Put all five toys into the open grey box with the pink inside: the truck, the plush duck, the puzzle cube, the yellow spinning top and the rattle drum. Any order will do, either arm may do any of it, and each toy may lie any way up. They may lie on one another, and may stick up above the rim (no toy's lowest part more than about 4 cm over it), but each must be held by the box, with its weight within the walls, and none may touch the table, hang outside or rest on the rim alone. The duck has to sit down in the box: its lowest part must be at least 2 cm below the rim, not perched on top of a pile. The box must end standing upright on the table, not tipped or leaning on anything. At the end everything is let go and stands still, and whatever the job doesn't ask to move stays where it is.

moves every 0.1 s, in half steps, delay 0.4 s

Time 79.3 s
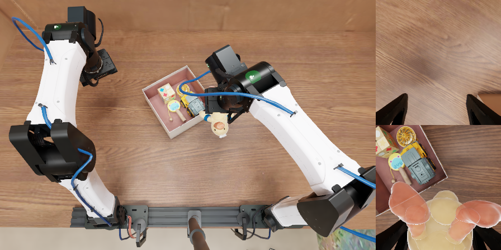C572 R525652316492596525600507506061 L430660342485597519585503553061

R423504548507502498490 L506456502510502500500
R423506548507504498490 L506456502513502500500
R436506544508504496490 L506456505513502500500
R439510543508504496490 L505456504513502500500
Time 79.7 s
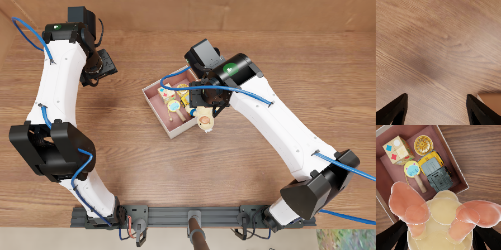C572 R516652320491596526600507507061 L430660342485597518585503553061

R443514544510504498490 L506456505513502500500
R448516542508504499490 L507456503513502500500
R459526534506502499490 L506456505513502500500
R470528530 L505456504513502500500
